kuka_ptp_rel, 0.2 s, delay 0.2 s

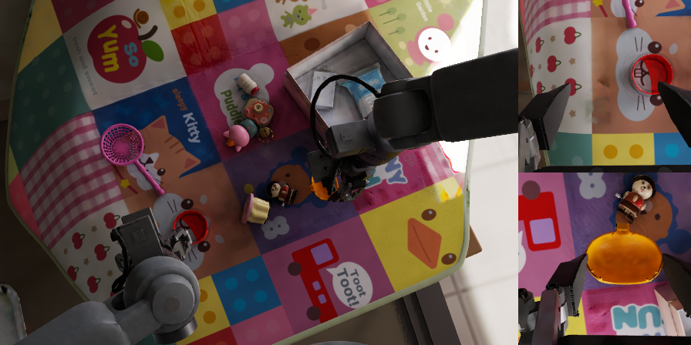R joints 51 51 -126 105 67 -13 -18, 399 -172 103, 6 30 -95, 99 -12 2, 63. L joints -3 -39 65 -125 -120 8 -76, 408 145 140, 46 1 -89, 0 -100 -1, 76. Camera 131 66 1280, 27 -11 -96, -38 -93 0

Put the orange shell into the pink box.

R: PTP_REL {A1 -0.60, A2 0.57, A3 -0.05, A4 -6.42, A5 -0.15, A6 2.77, A7 -6.90}
R: GRIP(47.2)
L: PTP_REL {A1 -1.03, A2 -0.08, A3 1.04, A4 0.00, A5 -0.24, A6 -0.45, A7 0.27}
L: GRIP(76.8)
